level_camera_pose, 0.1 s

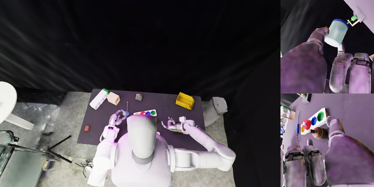R 218 1231 437, -49 26 83, 86 2 50, 61, tips -52 -61 200, -50 -135 201, -25 -78 97, -4 -80 91, 14 -84 82. L -156 1228 489, 83 29 48, -51 4 86, 36, tips -45 79 194, -45 129 195, -22 83 95, -3 85 90, 15 90 78. Camera 1357, -1 87 50, 100 1 0
R554808359451526583586502550061t500500500i500500500m500500500r500500500l500500500 L461807372583529548449504586036t500500500i500500500m500500500r500500500l500500500

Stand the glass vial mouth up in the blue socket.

R554808359451526583586502550064t500499500i500501500 L479795380591516537463498593021
